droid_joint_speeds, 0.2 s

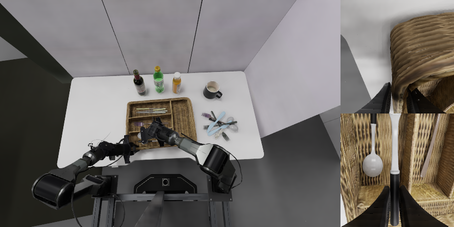R joints 58 113 -84 -13 65 -35, 248 0 125, 18 -5 -98, 98 13 17, 9. L joints -21 81 -19 -68 28 -52, 175 140 68, 15 -52 -84, 99 7 13, 17. Camera 29 -39 1012, 35 -1 -94, -2 -100 1

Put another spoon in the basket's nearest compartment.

[0.11, 0.29, -0.13, -0.06, -0.11, 0.13, 1.00, 0.00, 0.00, 0.00, 0.00, 0.00, 0.00, 0.92]
